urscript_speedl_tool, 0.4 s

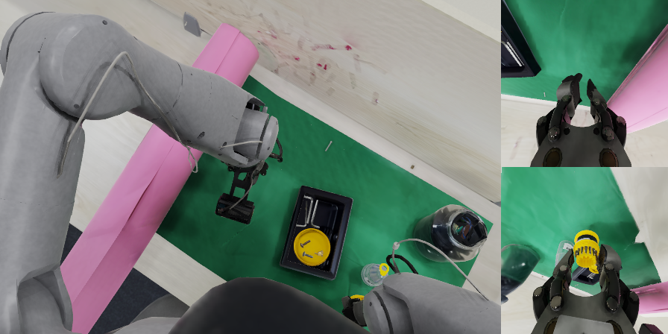R 218 930 -20, 0 100 -1, -97 0 -26, 44. L -14 929 257, 0 100 0, -96 0 29, 8. Camera 1019, 0 96 27, 100 0 0

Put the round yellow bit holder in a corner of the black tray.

speedl(in_tool([-0.233, 0.018, -0.005, 0.02, 0.00, 0.69]), a=5) # right
rq_move(255) # right
speedl(in_tool([0.000, 0.000, 0.000, 0.00, 0.00, 0.00]), a=5) # left
rq_move(240) # left
